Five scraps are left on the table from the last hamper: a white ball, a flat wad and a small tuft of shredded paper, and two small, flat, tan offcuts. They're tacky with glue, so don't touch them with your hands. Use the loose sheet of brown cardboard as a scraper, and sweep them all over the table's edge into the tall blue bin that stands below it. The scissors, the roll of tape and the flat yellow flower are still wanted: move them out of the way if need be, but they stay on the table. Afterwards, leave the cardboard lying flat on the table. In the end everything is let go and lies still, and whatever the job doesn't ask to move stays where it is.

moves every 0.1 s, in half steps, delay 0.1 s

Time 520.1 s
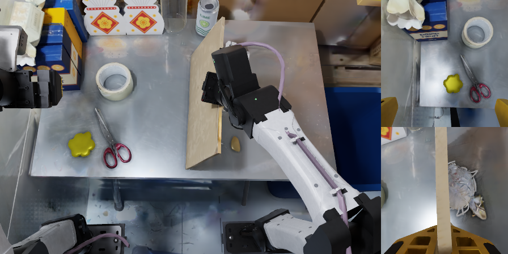C571 R524675338483578561596526494005 L430640314501589545600496504088

R562504494501484496500
R564504494501484496500
R562502494501484496500
R564502494501484496506
R566502495501484496500
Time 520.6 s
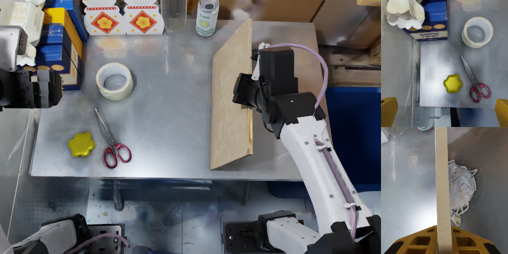C571 R541675337482578560596527494005 L430640314501589545600496504088

R564502496501486496500
R566502497503486496500
R570500499503486494500
R569500501503486494500
R569498505503486492500
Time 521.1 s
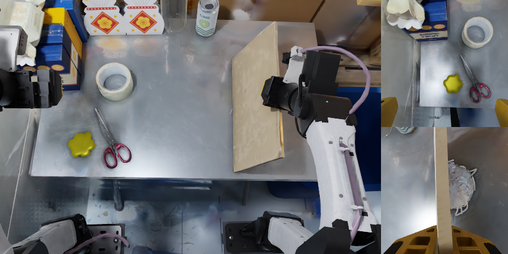C571 R557676336480578560596528495005 L430640314501589545600496504088

R576496508505488491500
R578496512505490489500
R584494513506490487500
R589492515506490485500
R589492517506490483500
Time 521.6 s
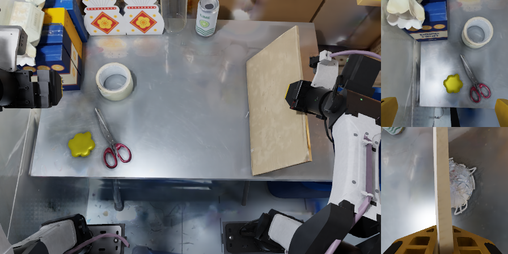C571 R572677334475577559594533496006 L430640314501589545600496504088

R593490518506492481500
R599490517507492479500
R599488517507494479500
R601490517507492479500
R605490519505492479500
